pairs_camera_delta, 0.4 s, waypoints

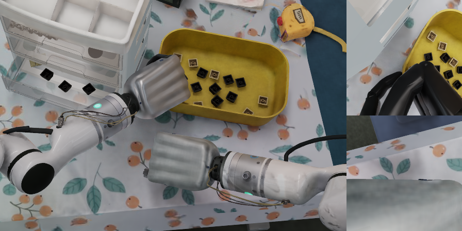R 0 102 880, -10 42 90, -99 -16 -3, 14, tips -9 99 109, -27 114 136, -27 80 81, -39 88 64, -56 85 55. L -27 -51 925, -6 3 100, 93 -36 7, 2, tips 2 100 106, 23 107 136, 24 80 83, 37 88 66, 53 88 56. Camera 866, 11 -41 -90

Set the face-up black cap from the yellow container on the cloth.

R: position x=-2 y=+7 z=+14 rotation rx=+0.8 ry=-1.5 rz=-8.2 grip=-8 thumb thumb_x=+0 thumb_y=+0 thumb_z=+0 index index_x=+0 index_y=+1 index_z=+0 | L: position x=+1 y=-1 z=+0 rotation rx=-0.1 ry=+0.0 rz=-0.2 grip=-2 thumb thumb_x=+0 thumb_y=+0 thumb_z=+0
